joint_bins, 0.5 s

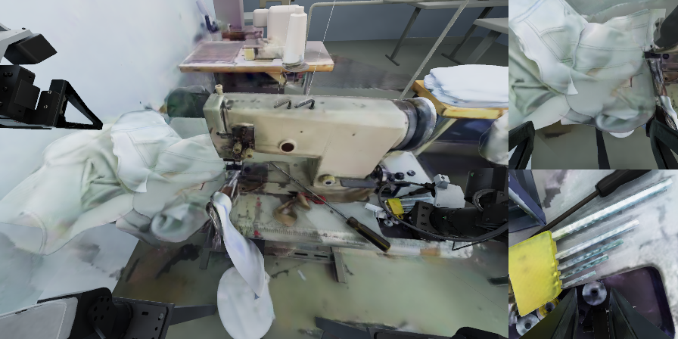R joints -21 84 31 -12 -3 -5, 279 -406 12, 43 -10 -90, -26 -97 -1, 30. L joints 13 76 99 -84 7 12, 271 354 322, 49 -1 -87, 0 -100 1, 98. Camera 61 5 476, 62 9 -78, 9 -100 -5

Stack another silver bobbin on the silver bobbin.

128 134 126 136 128 128 76 128 128 128 128 128 128 255
